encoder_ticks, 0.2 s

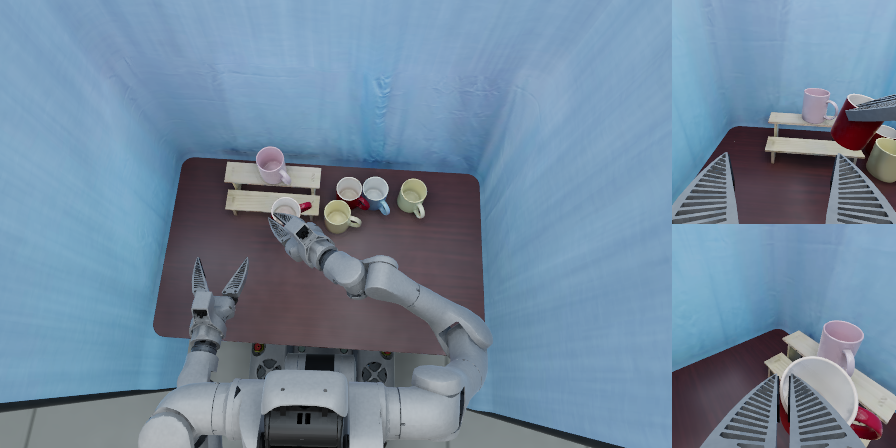R joints -30 -34 -41 -141 68 -63 -35, 457 126 233, 58 62 -53, 75 -66 3, 11. L joints 126 -18 -6 -162 4 17 -19, 336 260 223, 93 1 -38, 2 -100 3, 119. Camera 67 -41 1412, 31 0 -95, 2 -100 1
1711,1658,1584,444,2823,1334,1644,11,3485,1840,1980,201,2096,2240,1831,119

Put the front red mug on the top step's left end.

1770,1694,1538,501,2801,1338,1684,0,3485,1840,1980,201,2096,2240,1831,119
